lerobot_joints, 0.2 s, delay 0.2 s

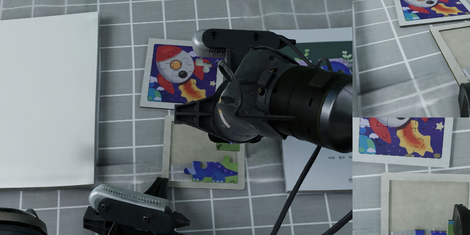R joints 50 107 -64 -16 41 61, 280 -35 58, 30 4 -95, -2 -100 -5, 7. L joints -84 116 -25 -70 -66 4, 210 50 14, 88 -23 -42, -26 -97 -1, 0. Camera -25 19 711, 43 2 -90, 1 -100 -2
{"right_j1.pos": 50.4, "right_j2.pos": 106.6, "right_j3.pos": -64.4, "right_j4.pos": -15.7, "right_j5.pos": 41.5, "right_j6.pos": 60.6, "right_grip.pos": 7, "left_j1.pos": -84.5, "left_j2.pos": 115.9, "left_j3.pos": -25.1, "left_j4.pos": -70.1, "left_j5.pos": -66.3, "left_j6.pos": 4.3, "left_grip.pos": 0}

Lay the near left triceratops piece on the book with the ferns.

{"right_j1.pos": 40.3, "right_j2.pos": 100.4, "right_j3.pos": -53.7, "right_j4.pos": -14.3, "right_j5.pos": 35.4, "right_j6.pos": 48.5, "right_grip.pos": 1, "left_j1.pos": -84.5, "left_j2.pos": 115.9, "left_j3.pos": -25.1, "left_j4.pos": -70.1, "left_j5.pos": -66.3, "left_j6.pos": 4.3, "left_grip.pos": 0}
